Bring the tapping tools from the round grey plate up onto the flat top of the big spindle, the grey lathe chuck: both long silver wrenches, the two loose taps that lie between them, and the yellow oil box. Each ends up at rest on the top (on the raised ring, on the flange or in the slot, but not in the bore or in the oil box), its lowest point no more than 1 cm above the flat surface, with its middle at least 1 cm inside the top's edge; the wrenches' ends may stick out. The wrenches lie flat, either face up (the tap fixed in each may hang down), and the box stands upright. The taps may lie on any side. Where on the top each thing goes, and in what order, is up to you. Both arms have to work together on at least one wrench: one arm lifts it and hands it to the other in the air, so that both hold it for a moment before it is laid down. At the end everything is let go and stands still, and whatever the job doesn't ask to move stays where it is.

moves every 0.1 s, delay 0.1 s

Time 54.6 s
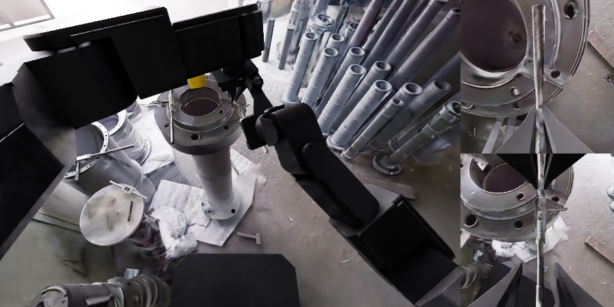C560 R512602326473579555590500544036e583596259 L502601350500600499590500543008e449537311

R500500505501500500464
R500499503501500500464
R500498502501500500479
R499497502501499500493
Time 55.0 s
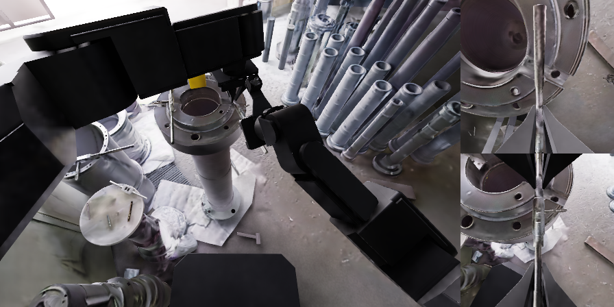C560 R512602327473579556591501542008e584595260 L502601350500600499590500543008e449537311

R499497502501499500493
R499498502501500500493
R499497502
R499497502
R499497502
R499498501
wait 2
L500501500499500500523
L500501500500500500523
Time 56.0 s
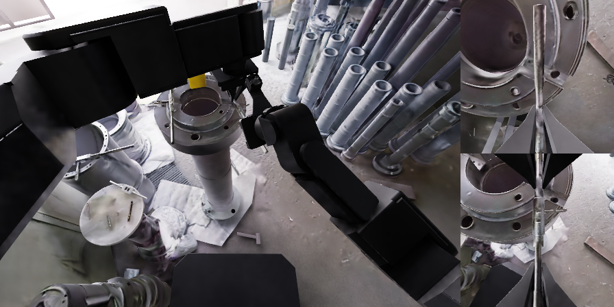C560 R512602327473579556590500543008e584595260 L502600350500600499590500543011e449537311

L499501500500499501518
hold
hold
hold
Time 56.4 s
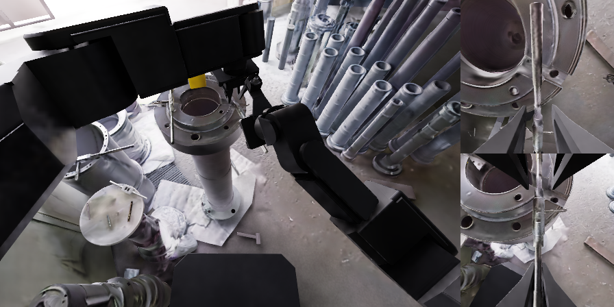C560 R512602327473579556590500543008e584595260 L502600350500600499590500543029e449536311

hold
L499488500
L499475500
L490468497502502500500
L478472490502503500500
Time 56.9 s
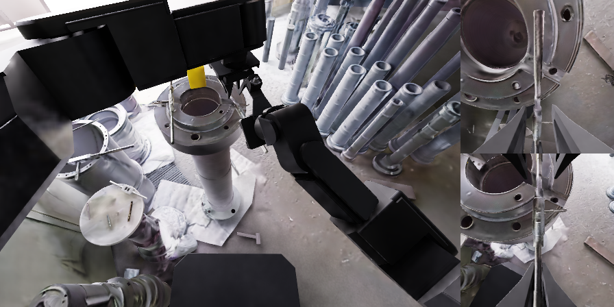C560 R512602327473579556590500543008e584595261 L504592349502600498590499543029e447531312

Re506494507 L476486491
Re507493508 L464491498504499504500
L466496489501501501500
R503503499 L459501485
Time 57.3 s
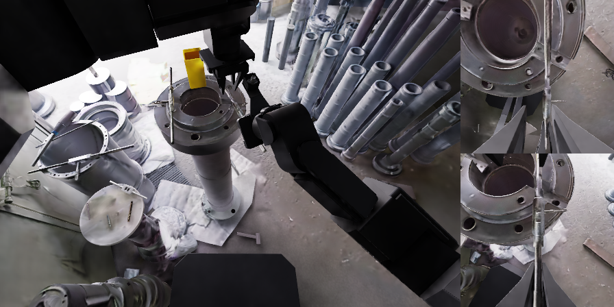C560 R512601328474578557590499543008e585594262 L496588345501600500591499541029e438521312

R501503498 L457502482500502501500
R501503499 L462501480
R501502499e507494506 L464502478500503501500
R496501507e502492513 L463502478500503501500
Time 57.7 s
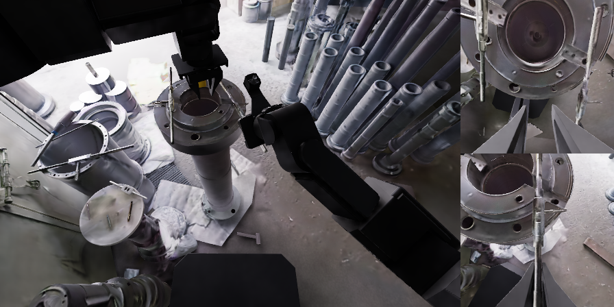C560 R512602327473579556591501543008e585593264 L482588339501600500592499538029e424520308

R492499517 L461502478
R486498527 L462502478500502501500
R480499528 L462503478499503500500
R477499529 L462507477499503500505
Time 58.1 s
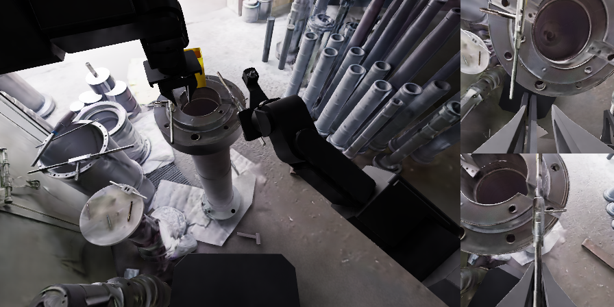C560 R510602335474579556590499543008e584590269 L469588333501600500594499535029e411520302

R479498530 L461509478499502501505e465510476
R480500530e482487525 L465513478499502501500e468516476
R480499530e481486525 L470522471497502499500
R481498529 L472524476498503500500
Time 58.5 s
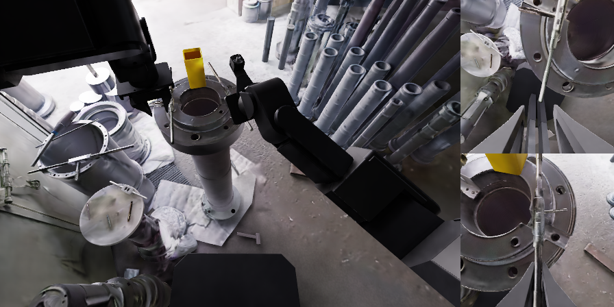C560 R504602347474578557590499543008e577586277 L457592326501600500595499532033e400522294

R481500525 L470524482499502501500
R486506514 L473531482499502501500
R492510505 L474534482498502501500e482521479
R495512499 L476535482e484522480
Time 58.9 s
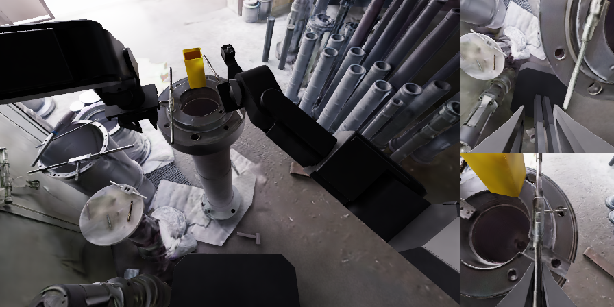C560 R500604354474578557590498543008e573584282 L448602323500600503596500527033e393527288

R494512498 L479536480497500500500
R494510497 L479533486499501500500
R494509496 L475533487
R493506496 L473534487498499502500
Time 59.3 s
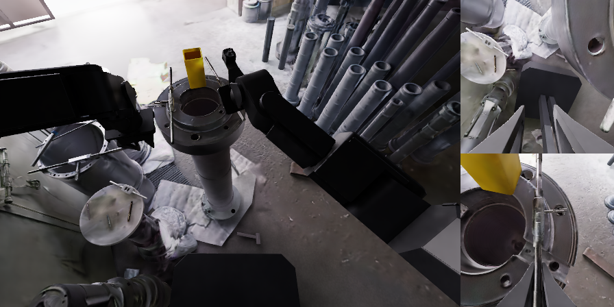C560 R501606355475578557591498542008e573584281 L444614318502600501597497524033e390534283

R493505496 L473536485498500502500
R493504496499499501514 L473536486
R493503496499499501505 L471536485498500502500
R493503497499499501521 L471536485498500503500
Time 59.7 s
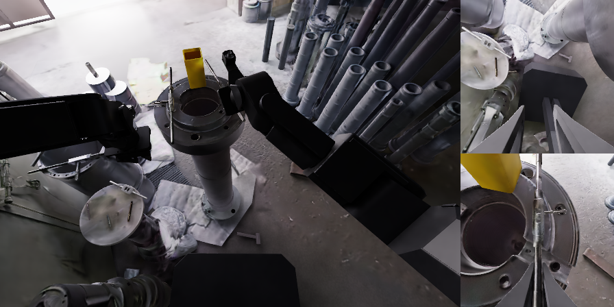C560 R500607355474578558590498543015e573584281 L439627315503600501598497520033e388539279

R493503496498499501515 L471535485498499503500
R497494492498500501510 L472535485498500502500
R501483489 L470535485e494516484
R510473486503501502500 L470531486499499503500e494515484
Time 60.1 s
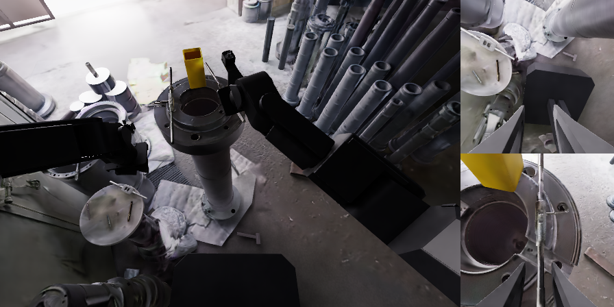C560 R500606352474579555590500543029e574584281 L432640312502600501599498517033e387544276

R517466487507502502500 L475528486
R525471487506503501500 L478520493500499502500
R530473490508504501500 L476524492499500502500
R534472493511506501500 L475530488
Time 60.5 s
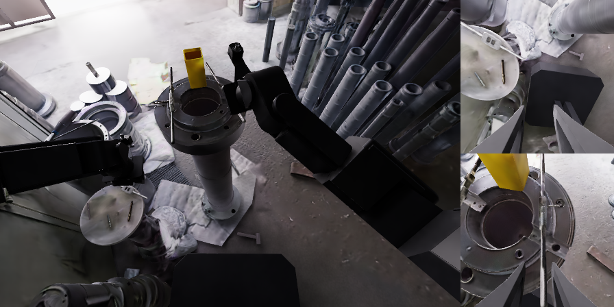C560 R504597347471577558591503542029e578585279 L428648309502600500599498516033e387548273

R526482496508505500500 L479522489499499503500
R524483496507504500511 L480523488499500503500
R527479495509505501511 L482527490500502501500
R536475494511507501517 L475536484498501502500
